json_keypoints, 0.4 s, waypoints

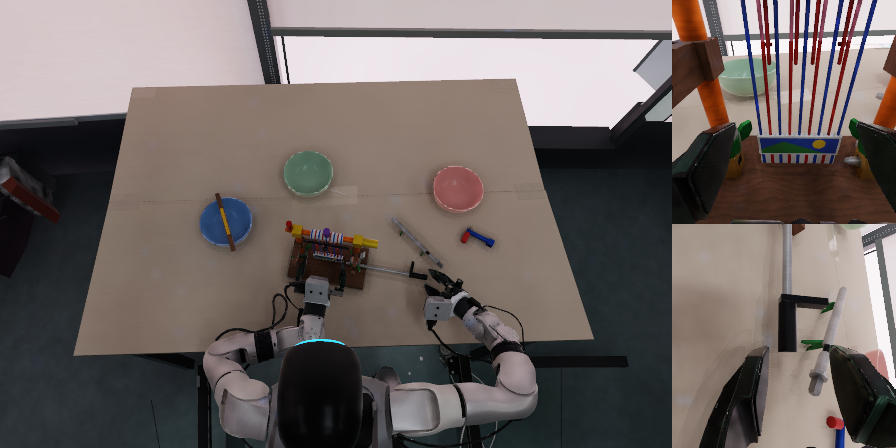R 284 -239 47, 71 51 -49, 63 -14 77, 38. L 318 14 92, 98 -18 -7, -19 -98 -1, 80. Camera -1 -8 1077, 39 -1 -92, -1 -100 0
{"right": {"points": [199.4, -300.7, 105.2, 265.9, -235.0, 24.6, 302.2, -243.0, 68.9]}, "left": {"points": [200.5, 36.4, 100.5, 308.8, -34.9, 91.0, 327.4, 63.5, 92.4]}}

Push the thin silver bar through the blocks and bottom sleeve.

{"right": {"points": [195.8, -302.4, 102.3, 261.5, -236.9, 21.0, 298.6, -245.3, 64.8]}, "left": {"points": [197.3, 33.3, 103.3, 305.2, -39.0, 93.3, 324.3, 60.5, 93.3]}}
